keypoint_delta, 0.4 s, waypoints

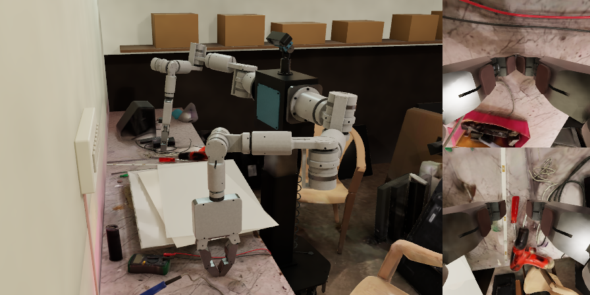R -320 789 2160, -14 99 0, -2 0 100, 56. L -10 872 1153, 0 100 0, 97 -1 24, 15. Base. Camera 876, 0 34 94, 100 0 0

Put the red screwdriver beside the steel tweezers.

R500500500501500455499500545 L500500500504500501496500499
